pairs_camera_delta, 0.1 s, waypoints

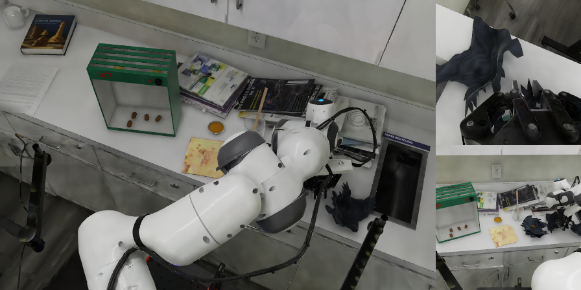R 341 167 1348, 12 86 50, -99 10 7, 30. Camera 1227, 0 -60 -80

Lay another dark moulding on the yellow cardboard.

position x=-5 y=-19 z=-32 rotation rx=-0.2 ry=+0.6 rz=+0.4 grip=-29
